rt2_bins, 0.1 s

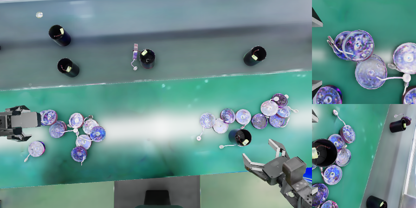R 194 -329 129, 66 35 -66, 47 -88 0, 94. L 274 482 64, 2 -2 -100, -99 -11 -2, 83. Camera 266 4 866, 10 0 -99, 0 -100 0

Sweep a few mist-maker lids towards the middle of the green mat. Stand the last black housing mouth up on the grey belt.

0 129 128 129 128 127 127 30 127 129 128 128 128 127 53
